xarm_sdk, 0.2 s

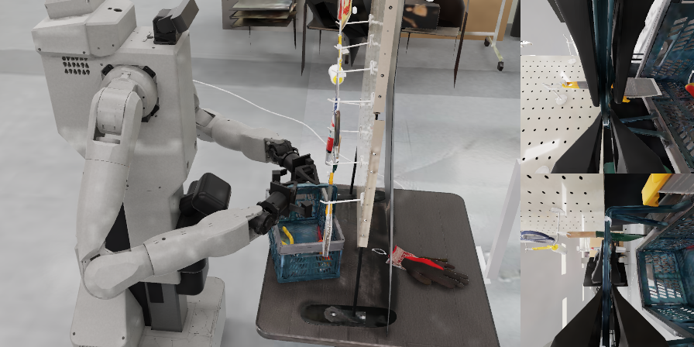R 469 -78 259, 43 90 -3, -1 -3 -100, 12. L 534 -63 258, 58 -81 -3, -3 2 -100, 12. Camera 523 -1534 1299, -9 82 -56, 99 11 0
right.set_servo_cartesian([468.8, -78.0, 259.2, -91.8, -0.3, -25.6])
right.set_gripper_position(114)
left.set_servo_cartesian([533.9, -62.7, 258.4, -91.8, -0.7, -144.5])
left.set_gripper_position(112)

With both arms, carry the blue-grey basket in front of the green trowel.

right.set_servo_cartesian([448.1, -79.0, 267.8, -90.3, -0.1, -26.1])
right.set_gripper_position(0)
left.set_servo_cartesian([514.2, -66.6, 268.7, -90.8, -0.3, -146.0])
left.set_gripper_position(0)
